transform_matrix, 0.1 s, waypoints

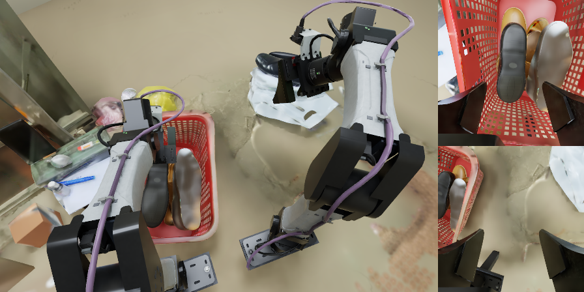R 321 -282 416, 60 28 -75, 18 -96 -22, 86. L 331 124 277, 50 1 -87, -23 -96 -14, 85. Camera -18 35 895, 46 -16 -88, -33 -95 0
right matrix: 0.783 0.178 0.596 0.321 0.003 -0.959 0.282 -0.282 0.622 -0.219 -0.752 0.416; gripper: 0.086
left matrix: 0.837 -0.227 0.498 0.331 -0.268 -0.963 0.011 0.124 0.477 -0.143 -0.867 0.277; gripper: 0.085

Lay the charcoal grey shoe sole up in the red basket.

right matrix: 0.785 0.174 0.595 0.322 0.001 -0.960 0.278 -0.283 0.620 -0.218 -0.754 0.416; gripper: 0.087
left matrix: 0.848 -0.213 0.485 0.326 -0.261 -0.965 0.034 0.125 0.460 -0.155 -0.874 0.295; gripper: 0.086
